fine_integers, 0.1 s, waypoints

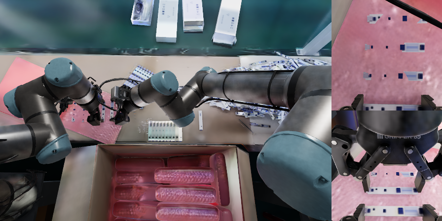R 320 223 30, -4 71 -70, 100 7 0, 80. L 318 270 21, 0 0 -100, 100 7 0, 80. Camera 73 3 745, 33 1 -94, 1 -100 -1
32041,22331,2973,-16889,-18065,-7105,7994,31792,27011,2102,-21444,-22929,22,7968

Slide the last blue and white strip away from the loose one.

31836,22055,2274,-16901,-18097,-7017,6960,31750,27155,1609,-21331,-23038,1,6960
